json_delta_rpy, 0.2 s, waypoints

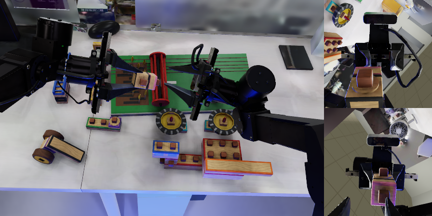R 415 -10 218, 12 99 12, -59 17 -79, 35. L 390 67 229, 17 -94 -30, 61 -14 78, 31. Camera -10 8 700, 57 0 -82, 7 -100 5

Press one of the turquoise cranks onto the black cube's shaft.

{"right": {"position": {"x": 48.4, "y": -1.8, "z": -17.9}, "rotation": {"roll": -7.0, "pitch": -2.6, "yaw": -9.3}, "grip": 0.38}, "left": {"position": {"x": 0.4, "y": 4.2, "z": -19.0}, "rotation": {"roll": 0.6, "pitch": 7.8, "yaw": 1.8}, "grip": 0.00}}
